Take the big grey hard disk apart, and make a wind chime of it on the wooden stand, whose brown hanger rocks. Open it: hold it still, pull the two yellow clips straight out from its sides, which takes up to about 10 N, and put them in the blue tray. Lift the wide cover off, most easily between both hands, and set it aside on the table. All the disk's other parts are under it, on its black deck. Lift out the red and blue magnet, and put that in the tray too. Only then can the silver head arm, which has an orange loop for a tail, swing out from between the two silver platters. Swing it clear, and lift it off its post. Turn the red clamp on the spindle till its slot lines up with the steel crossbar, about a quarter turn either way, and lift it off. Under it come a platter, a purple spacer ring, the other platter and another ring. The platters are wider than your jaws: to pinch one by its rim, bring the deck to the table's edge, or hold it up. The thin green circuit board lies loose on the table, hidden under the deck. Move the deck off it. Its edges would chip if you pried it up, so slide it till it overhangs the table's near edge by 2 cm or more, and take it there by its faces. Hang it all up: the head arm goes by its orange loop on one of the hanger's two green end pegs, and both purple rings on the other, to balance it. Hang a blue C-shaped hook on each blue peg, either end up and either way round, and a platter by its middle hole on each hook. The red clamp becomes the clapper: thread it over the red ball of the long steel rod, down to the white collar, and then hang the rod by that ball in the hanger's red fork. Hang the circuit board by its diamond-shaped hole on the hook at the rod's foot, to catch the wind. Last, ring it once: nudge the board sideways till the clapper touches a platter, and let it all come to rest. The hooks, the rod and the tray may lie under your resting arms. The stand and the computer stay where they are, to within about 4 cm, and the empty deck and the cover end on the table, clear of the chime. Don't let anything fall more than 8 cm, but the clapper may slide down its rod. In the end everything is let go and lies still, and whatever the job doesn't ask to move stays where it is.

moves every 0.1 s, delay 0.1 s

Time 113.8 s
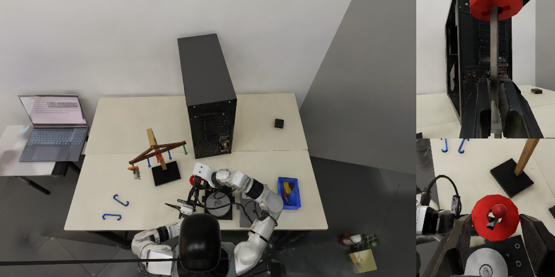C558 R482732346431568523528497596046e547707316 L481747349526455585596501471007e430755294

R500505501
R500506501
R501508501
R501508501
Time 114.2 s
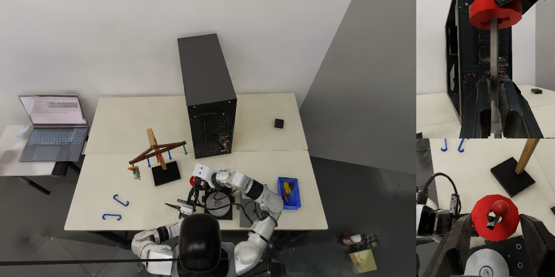C558 R482735347431568523529497596046e548709316 L481747349526455585596502471007e430755294

R500507502
R500506502
R500506502
R500503501
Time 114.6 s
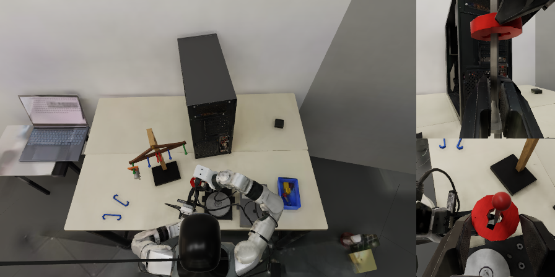C558 R482738347431568523529497596046e548711316 L481747349526455585596502471007e430755294

hold
hold
hold
hold
R500499501502500500515
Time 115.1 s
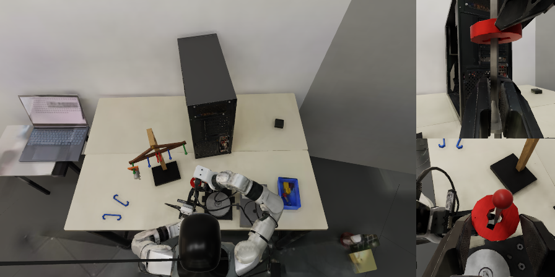C558 R482738347431568523529497596046e548711316 L481747349526455585596501471007e430755294

R500499501501500500515
R500499501501500500512
hold
hold
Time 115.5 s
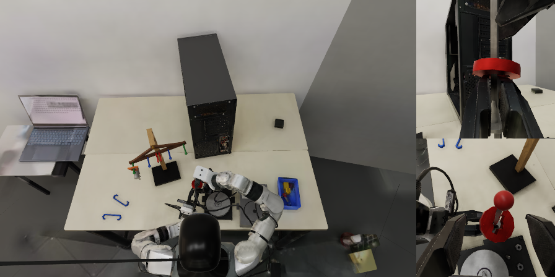C558 R482738347431568524528495596060e549711316 L481747349526455586596502472007e430755294

hold
hold
R499499500503503506500
R499498501506506512500
R497496499508507516500
